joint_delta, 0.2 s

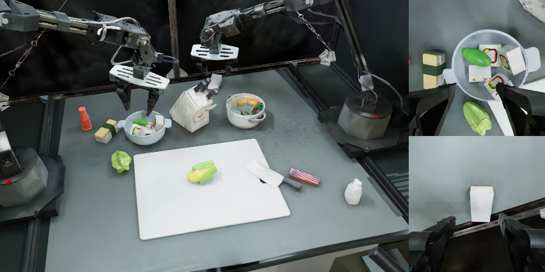R joints -39 31 -6 -25 64 91, 366 -133 53, 32 -20 -92, 47 88 -3, 63. L joints 21 7 18 8 70 -44, 145 156 107, 9 13 -99, -47 -87 -15, 48. Camera -673 174 708, 73 -18 -66, -24 -97 0

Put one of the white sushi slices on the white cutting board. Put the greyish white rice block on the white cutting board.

R496501494498489502500 L502504499500487500499
